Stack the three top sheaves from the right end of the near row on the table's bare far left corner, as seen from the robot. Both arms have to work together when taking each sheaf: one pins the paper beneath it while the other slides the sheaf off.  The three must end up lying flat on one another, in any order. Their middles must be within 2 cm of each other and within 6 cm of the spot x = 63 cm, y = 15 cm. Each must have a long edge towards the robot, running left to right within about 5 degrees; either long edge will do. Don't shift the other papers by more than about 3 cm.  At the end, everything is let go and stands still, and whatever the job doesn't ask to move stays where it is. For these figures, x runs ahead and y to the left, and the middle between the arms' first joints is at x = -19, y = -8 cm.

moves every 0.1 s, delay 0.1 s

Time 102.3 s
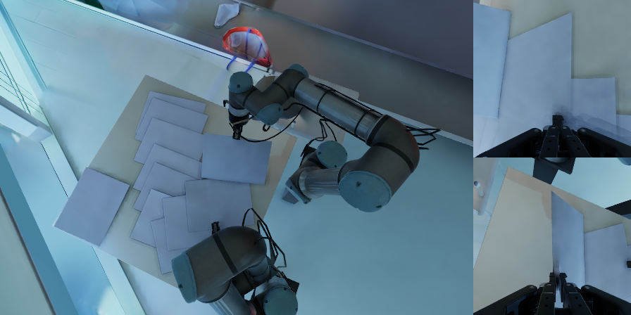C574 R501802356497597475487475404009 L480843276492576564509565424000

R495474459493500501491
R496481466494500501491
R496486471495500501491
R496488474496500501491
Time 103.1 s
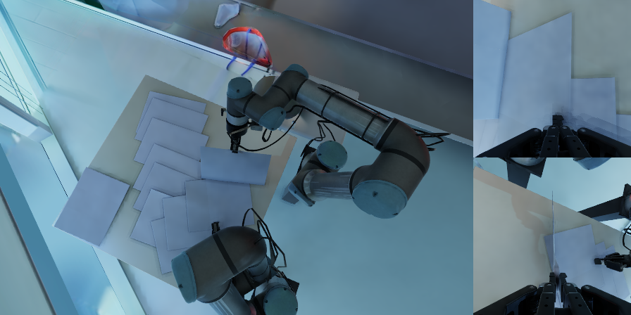C574 R499792340495594465488465407009 L480843276492576564509565424000

R497493476497500500491
R496494476497500501491
R496495476496500501491
R496495476496500501491
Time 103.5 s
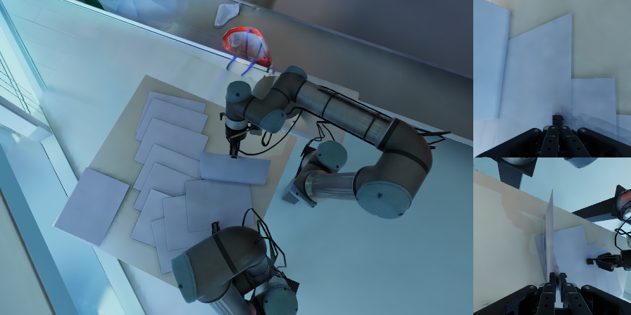C574 R498791334495593463488463408009 L480843276492576564509565424000

R497496476496500501491
R497497478497500501491
R498497479497500500491
R498498481
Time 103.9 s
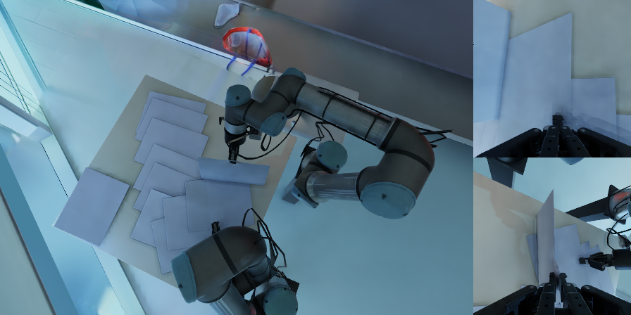C574 R497790328495591460488460409009 L480843276492576564509565424000

R498498485
R499483490
R499467494
R499468497
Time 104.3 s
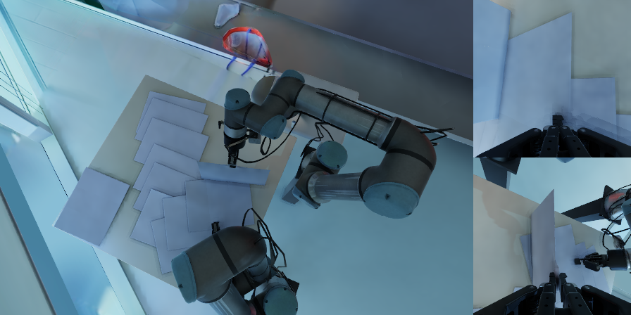C574 R497788325495591459488458410009 L480843276492576564509565424000

R500474499
R500484499
R500491500
R500495500
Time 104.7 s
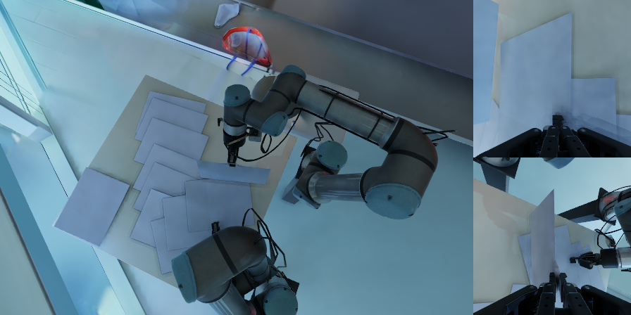C574 R497782324495591458488458410009 L480843276492576564509565424000

R500497500
hold
hold
hold
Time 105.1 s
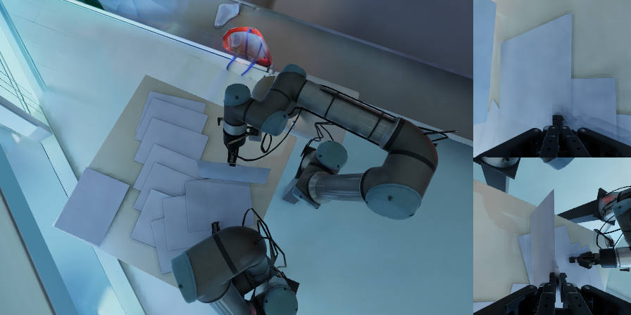C574 R497781324495591458488458410009 L480843276492576564509565424000

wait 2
L500495499
L500489499
L494477485
L488467472
L483460459
